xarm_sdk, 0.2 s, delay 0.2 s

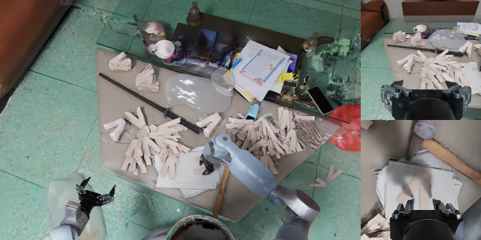R 420 -63 30, -6 19 -98, -96 -27 0, 46. L 300 342 253, 79 -19 -59, -25 -97 -3, 103. Camera 44 35 1409, 42 1 -91, 3 -100 0
right.set_servo_cartesian([419.8, -63.4, 29.7, 179.7, 11.6, -74.3])
right.set_gripper_position(375)
left.set_servo_cartesian([300.0, 341.9, 252.8, -177.5, -53.9, -16.7])
left.set_gripper_position(850)

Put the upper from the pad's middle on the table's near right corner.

right.set_servo_cartesian([418.4, -63.5, 19.6, 179.6, 11.7, -74.4])
right.set_gripper_position(367)
